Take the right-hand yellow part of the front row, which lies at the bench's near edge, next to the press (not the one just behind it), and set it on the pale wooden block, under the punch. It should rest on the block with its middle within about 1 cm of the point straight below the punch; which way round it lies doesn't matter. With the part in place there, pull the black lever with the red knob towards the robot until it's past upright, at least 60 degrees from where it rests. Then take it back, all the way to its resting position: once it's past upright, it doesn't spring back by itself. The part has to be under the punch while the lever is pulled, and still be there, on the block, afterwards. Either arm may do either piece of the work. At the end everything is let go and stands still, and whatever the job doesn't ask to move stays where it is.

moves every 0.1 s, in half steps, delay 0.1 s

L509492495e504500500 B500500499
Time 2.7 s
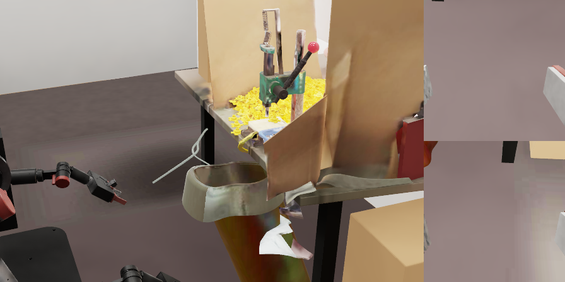C526 R493814607567569529540499408071e380773556 L406823788569566531541501409070e288776741 E500521

L537464472500504496500e522500498
L568428450499510491500e542500498
L591392431501512487500e561498499
L603358417502514486500e577494497
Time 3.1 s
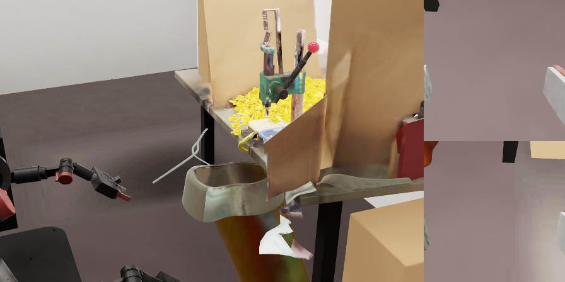C526 R493814608567569529540499408071e380773556 L417810780573563528537499407070e296775741 E500521

L604330404503516482500e590488496
L596302392505516478500e599482495
L575286386505516478500e606472494
L553274386505516476500e609464492
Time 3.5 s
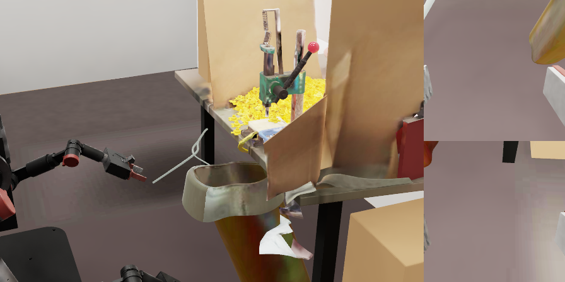C526 R493814608567569529540499408071e380773556 L436770758583551521526498403070e315771740 E500521

L527276386506516474500e606454489
L501284390506516474500e600448489
L479302398505516476500e594442486
L463324410505514476500e584440485
